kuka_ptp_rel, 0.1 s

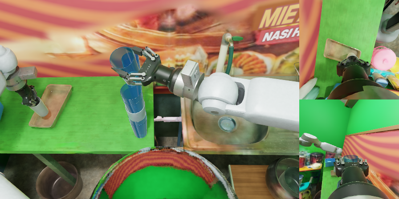R joints -138 -46 107 121 88 2 12, 471 129 465, 47 88 -1, 86 -46 23, 72. L joints 142 30 -84 -54 -20 4 77, 535 557 104, 2 -1 -100, -98 -20 -2, 13. Camera -7 -1 936, 57 7 -82, 3 -100 -6

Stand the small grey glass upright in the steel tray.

R: PTP_REL {A1 -0.09, A2 -0.02, A3 0.17, A4 0.06, A5 1.12, A6 -0.12, A7 0.01}
R: GRIP(54.8)
L: PTP_REL {A1 0.67, A2 0.37, A3 -0.02, A4 0.75, A5 -0.38, A6 -0.53, A7 -0.15}
L: GRIP(30.0)
